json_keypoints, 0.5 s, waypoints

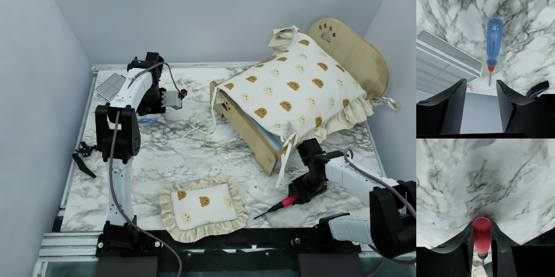R 143 -233 14, 1 1 -100, -89 -45 -1, 21. L 480 296 83, 15 13 -98, -99 0 -15, 42. Camera -164 46 957, 50 1 -87, -1 -100 -2
{"right": {"points": [142.0, -234.5, 133.7, 161.2, -223.9, 13.9, 124.0, -242.4, 13.5]}, "left": {"points": [462.5, 280.0, 200.1, 449.5, 296.0, 78.0, 510.5, 296.3, 87.1]}}

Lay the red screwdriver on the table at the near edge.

{"right": {"points": [141.3, -234.5, 136.0, 149.4, -227.5, 16.1, 131.5, -236.4, 16.0]}, "left": {"points": [453.1, 286.4, 189.8, 429.0, 305.7, 69.6, 491.4, 306.2, 73.5]}}
